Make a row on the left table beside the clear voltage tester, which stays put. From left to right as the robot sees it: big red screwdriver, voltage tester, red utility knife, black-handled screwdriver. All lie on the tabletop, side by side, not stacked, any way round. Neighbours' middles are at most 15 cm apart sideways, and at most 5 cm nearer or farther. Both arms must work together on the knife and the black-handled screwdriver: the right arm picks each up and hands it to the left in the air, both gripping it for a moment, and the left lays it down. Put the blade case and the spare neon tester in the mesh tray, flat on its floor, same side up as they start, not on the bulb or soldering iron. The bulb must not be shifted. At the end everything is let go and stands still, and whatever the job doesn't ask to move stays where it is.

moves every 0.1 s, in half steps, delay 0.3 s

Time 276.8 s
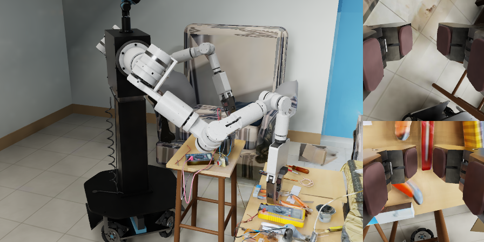C520 R596730630496600496443494418035e527639604 L575701830531590469519462409040e464628873 E500539

R500500500500500500506
hold
R500504500
R501504498500500500507
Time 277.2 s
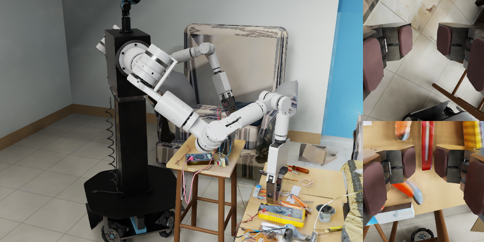C520 R596730630496600496443494418032e527639604 L575701830531590469519462409040e464628873 E500539

R499504497
R500504500
R500506500500500500507
R500506500
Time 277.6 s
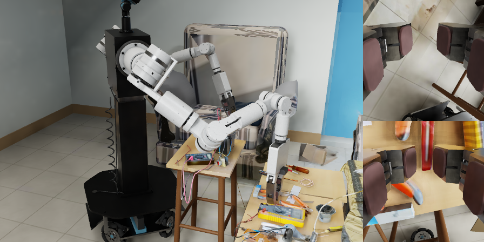C520 R596730630496600496443494418025e527639604 L575701830531590469519462409040e464628873 E500539

R500504500
R501504498501500498507
R501504498
R498506499
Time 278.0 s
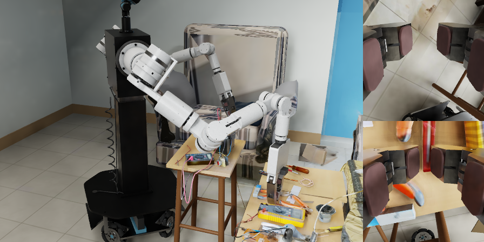C520 R597731630496600496442494418035e526639604 L575701830531590469519462409040e464628873 E500539

R500506500500500500505
R500504500
R501504498
R501504498
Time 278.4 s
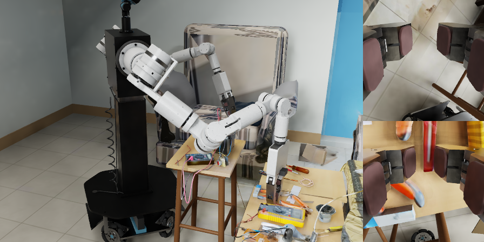C520 R597732630497600496443495418035e526640604 L575701830531590469519462409040e464628873 E500539

R498504499
hold
R500502500
R500502500
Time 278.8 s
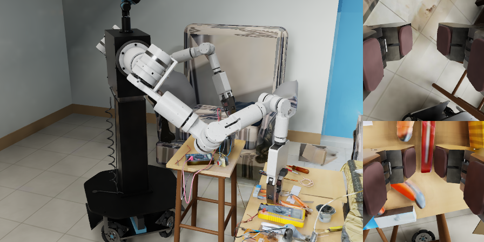C520 R597733630497600496443495418027e526640604 L575701830531590469519462409040e464628873 E500539

R500504500
R500504500
R500504500500498500506
R500504500
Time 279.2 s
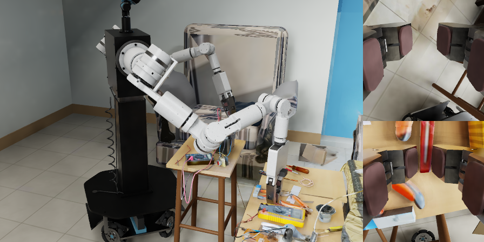C520 R597733630497600496443495418029e526640604 L575701830531590469519462409040e464628873 E500539

hold
R500504500500500500507
R500504500
R500504500
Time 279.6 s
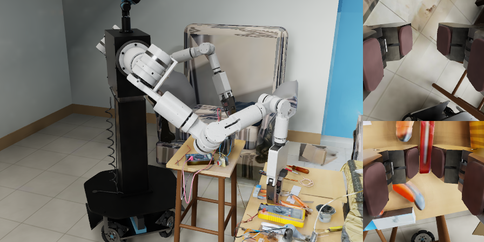C520 R597733630497600496443495418035e525640604 L575701830531590469519462409040e464628873 E500539

R500504500500500500508
R500504500
R500504500
R500504500498500499505
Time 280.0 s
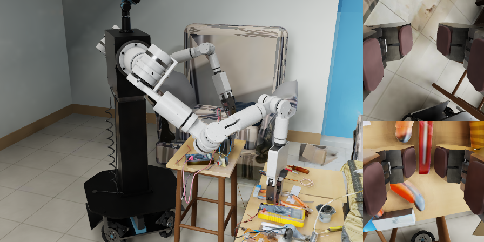C520 R597734630497600496443495418034e525640604 L575701830531590469519462409040e464628873 E500539

R500504500
R500504500
R498506499
R498506499
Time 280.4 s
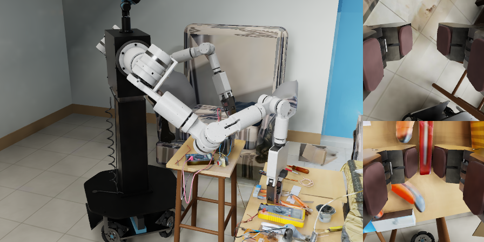C520 R597734630498600496443495418032e525641604 L575701830531590469519462409040e464628873 E500539

R500500500
R500500500
R501502498
hold
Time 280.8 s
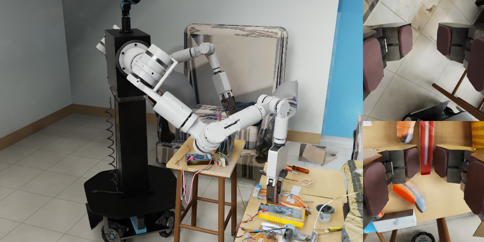C520 R597734630498600496443495418032e525641604 L575701830531590469519462409040e464628873 E500539

hold
R500502500500500500491
R501502503500500500491
hold
R499504502
hold
R502502501
R500502500
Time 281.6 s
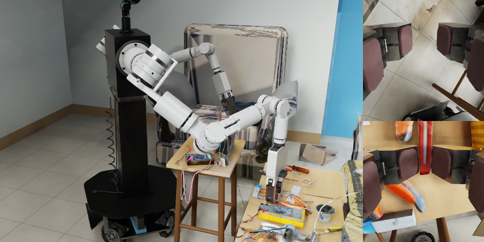C520 R597734630498600495443495418022e525641605 L575701830531590469519462409040e464628873 E500539

R500502500
R502502501500500500494
R500504500500500500494
hold
R500504500
